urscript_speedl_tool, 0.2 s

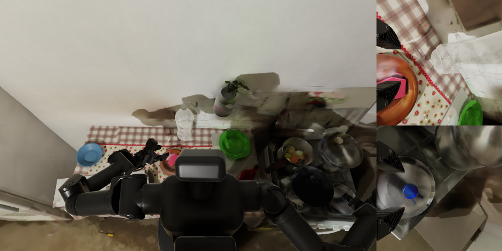R 841 1212 225, 38 84 38, 72 0 -70, 60. L -161 1279 534, 50 69 52, 72 0 -69, 55. Camera 1399, -1 87 49, 100 1 0

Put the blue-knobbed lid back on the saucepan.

speedl(in_tool([-0.022, 0.009, 0.034, -0.01, 0.01, 0.01]), a=5) # right
rq_move(109) # right
speedl(in_tool([0.000, 0.000, 0.000, 0.00, 0.00, 0.00]), a=5) # left
rq_move(122) # left
